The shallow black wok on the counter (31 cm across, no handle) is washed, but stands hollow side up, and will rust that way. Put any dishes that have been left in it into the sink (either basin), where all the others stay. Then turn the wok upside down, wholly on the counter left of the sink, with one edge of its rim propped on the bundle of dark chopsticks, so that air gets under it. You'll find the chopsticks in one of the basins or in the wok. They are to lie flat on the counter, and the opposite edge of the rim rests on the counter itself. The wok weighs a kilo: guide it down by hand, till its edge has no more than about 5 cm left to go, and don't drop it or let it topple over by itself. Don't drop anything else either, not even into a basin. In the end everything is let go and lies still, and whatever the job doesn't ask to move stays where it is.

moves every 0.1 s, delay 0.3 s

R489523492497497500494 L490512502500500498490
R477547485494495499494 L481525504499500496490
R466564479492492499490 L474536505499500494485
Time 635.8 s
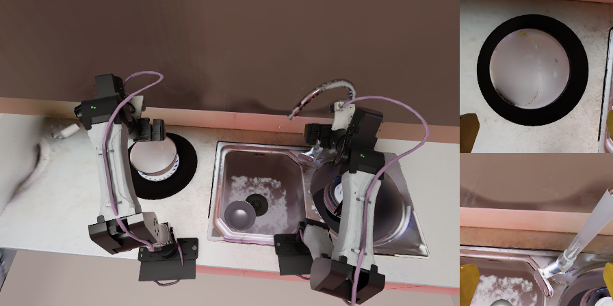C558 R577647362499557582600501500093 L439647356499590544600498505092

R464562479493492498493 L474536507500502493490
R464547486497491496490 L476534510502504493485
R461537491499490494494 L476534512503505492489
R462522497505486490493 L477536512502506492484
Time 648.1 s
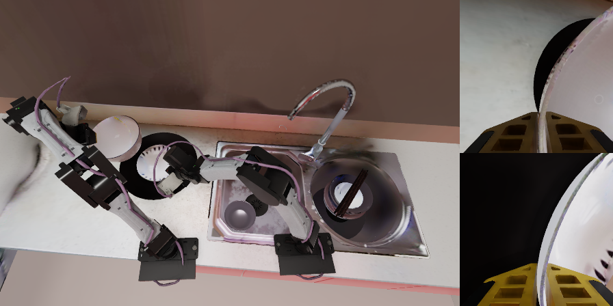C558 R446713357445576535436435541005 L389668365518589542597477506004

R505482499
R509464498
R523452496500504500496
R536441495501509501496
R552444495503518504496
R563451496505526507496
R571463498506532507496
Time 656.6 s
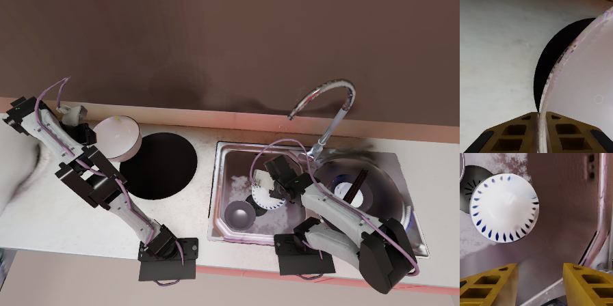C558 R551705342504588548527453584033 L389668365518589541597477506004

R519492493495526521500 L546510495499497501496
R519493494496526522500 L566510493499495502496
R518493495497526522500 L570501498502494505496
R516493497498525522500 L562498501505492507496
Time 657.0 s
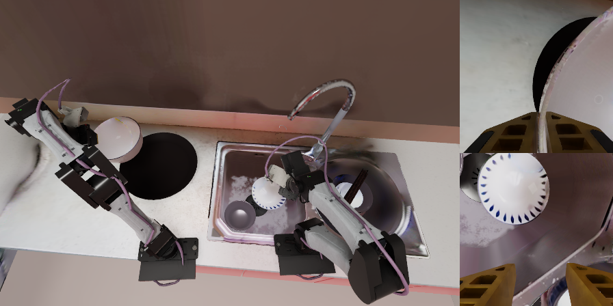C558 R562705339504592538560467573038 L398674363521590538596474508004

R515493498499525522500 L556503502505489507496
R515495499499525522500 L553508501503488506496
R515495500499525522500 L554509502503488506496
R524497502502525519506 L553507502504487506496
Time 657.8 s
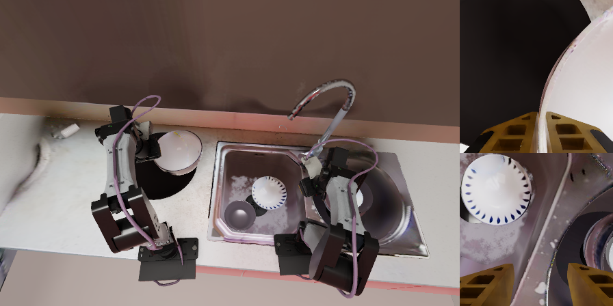C558 R581706338496594533597496523043 L446681357515593534597480513004

R562502516511529500500 L553502503508483505496
R565502517511530498505 L554501504509482504496
R568501518512531497505 L555500505510481503496
R569500518511531496505 L556501507510481503496
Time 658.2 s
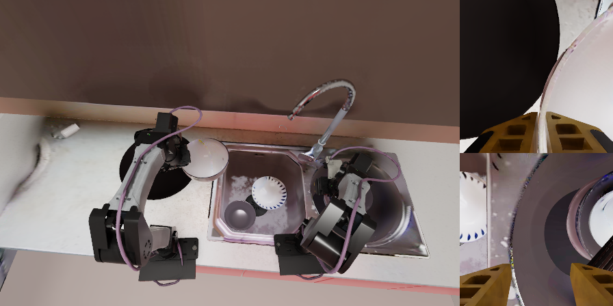C558 R598710338505593536599499489044 L468686351510595530597484517004

R569500516510531495500 L557502509510481502496
R563499515509528495500 L553497514512482501496
R556498512509526495500 L549490518514484499496
R545496509508521496500 L539487521515486499496
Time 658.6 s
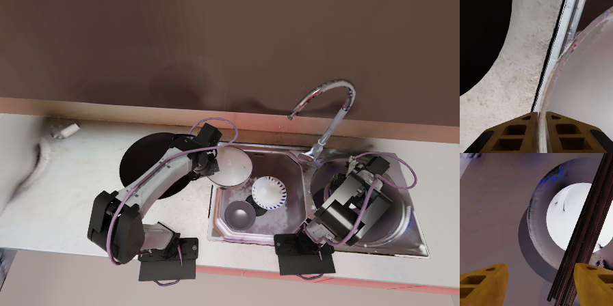C558 R617715342518591537591499458051 L488691344503597526597491524004

R536495507507516496500 L530487521514488499496
R524493506505510497500 L518487521514490499496
R515493505504506498500 L509487522513493500496
R510493504503503498500 L505487523513495500496
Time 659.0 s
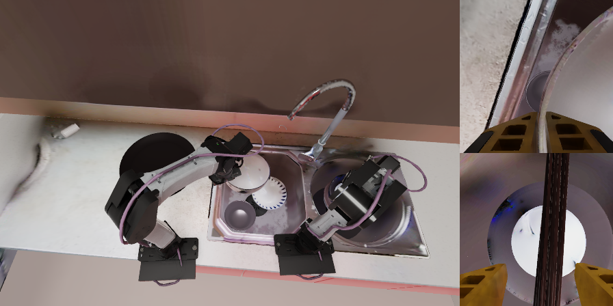C558 R631717345529589536578499438051 L502693342500596527594491533004

R507494503 L504487523513496501496
R506494503 L505487523512497501496
R505495503 L505487523512498501496
R505495502 L505488520511498500496
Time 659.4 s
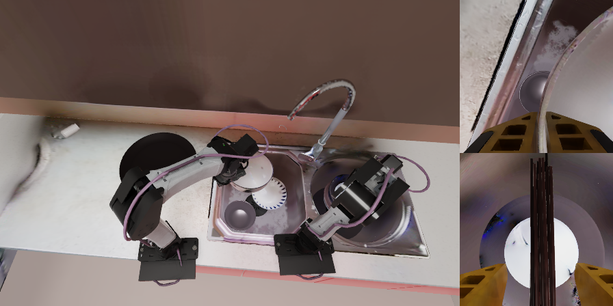C558 R633716345532588536576499435051 L502692343499596528592490537004

R503496502 L503491516509499500496
R501498501 L501494512507499501496
L501496508505499501496
L501498505
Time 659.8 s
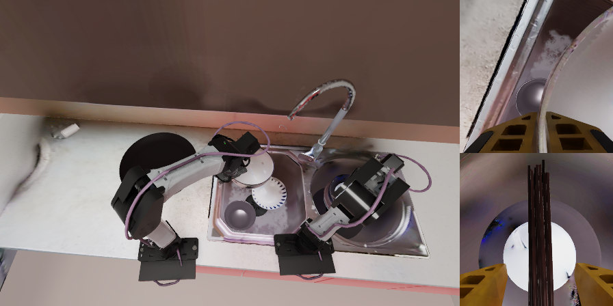C558 R634715345533587537575499434051 L503690346498594535592488537004

L501499502
hold
hold
hold
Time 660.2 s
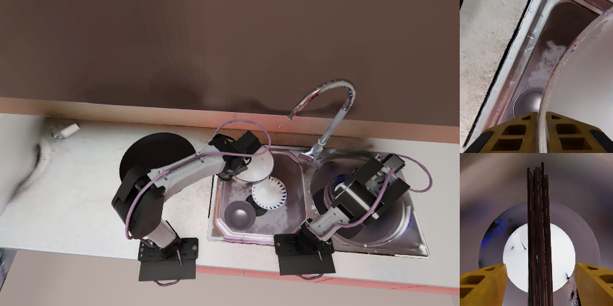C558 R634715346533587537576500435051 L503689348497592538592488537004

R499513498 L521507499
R498526497 L541514498
R497537495 L557523497
R493544493499499502500 L559528496
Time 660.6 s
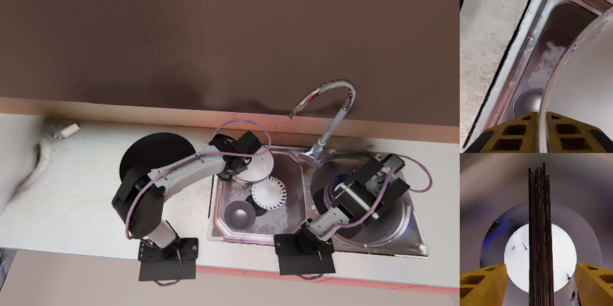C558 R634715346533587538576500435051 L504689348496592538592488538004

R496536495 L547535499500498498496
R499528499 L536541501501497498496
R500521501501498497500 L520549503501497499496
R499519500501498498500 L511554504501497499496
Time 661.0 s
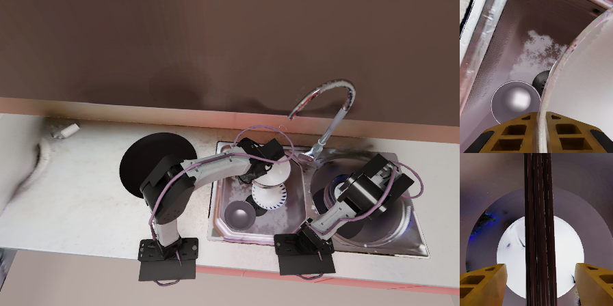C558 R633727344530588536575501434051 L524699347497593537593489534004

R497515499 L504558504
R496513498 L499563502
R495510497 L498564501
R494508496 L499564501
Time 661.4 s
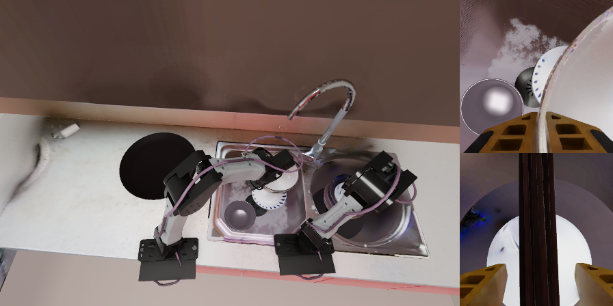C558 R635732345532587538576501435051 L531717349498593537592487537004

R493508495498499501484 L500558501
R493508495498499501484 L501554501
R493508495498499501474 L499541500
R492508494498499501482 L496532498
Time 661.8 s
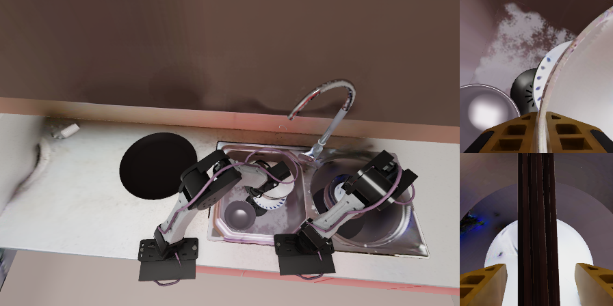C558 R635733346533586539576501435044 L532735349497593537592488537004

R493508494497499501469 L493522497
R493508494497499502469 L492519497
R493507494497500502469 L490517496
R493508494497500502490 L487516495499500504496
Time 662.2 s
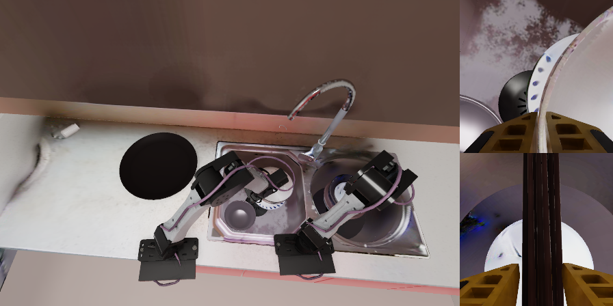C558 R635733346533585540576501435032 L534745350499593538592486537004

R493507494497500502490 L486513495499500504496
R493507494497500502490 L486510495499500504496
R493507494497500502490 L487508495499500504496
R493507494497500502490 L486508494499500504496
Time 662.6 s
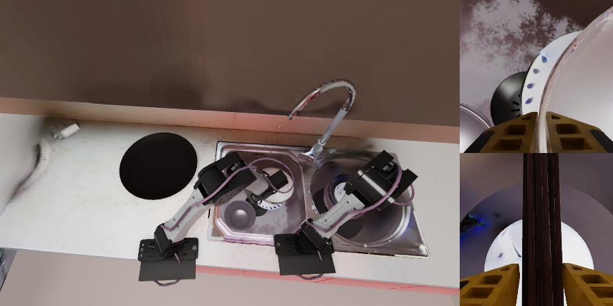C558 R635733346534585540576500435032 L535748350500592538592484537004

R493507494497500502490 L485509494499500505496
R493507494497500502490 L485509494499500505496
R493507494497500502490 L486508494499500505496
R493507494497500502490 L487507495498500504496
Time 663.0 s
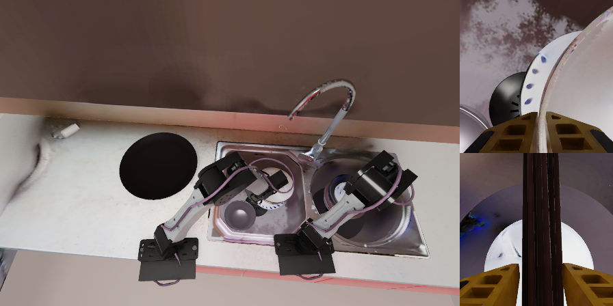C558 R635733346534585540576500435032 L535748350501592539592484537004

R493507494497500502490 L488506495498500504496
R493507494497500503490 L489506495498500504496
R493507494497500503490 L490505495498500504496
R493507494497500503490 L491504496498500504496
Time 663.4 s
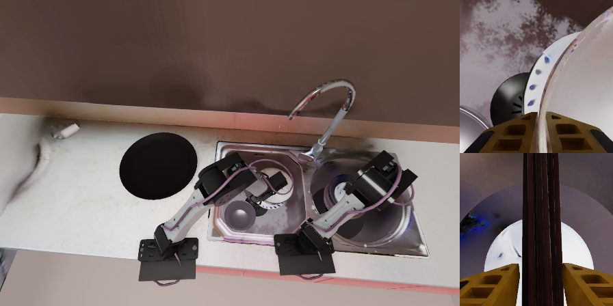C558 R635733346534585540576500435032 L534748350501592540591483537004

R493507494497500503490 L492504496498500504496
R493507494497500503490 L492504496498500504496
R493507494497500503490 L493503496498500503496
R493507494497500503490 L494503497498500503496
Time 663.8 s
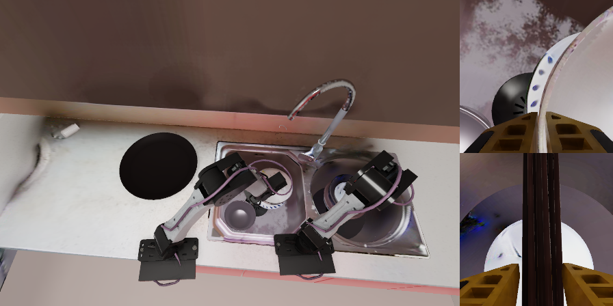C558 R635733346534585540576500435032 L534749350500592540591483537004

R493507494497500503490 L496503497
R493507494497500503490 L497503497
R493504494497500503490 L497502498498501502514
R493501494497500503490 L498501499498501502512
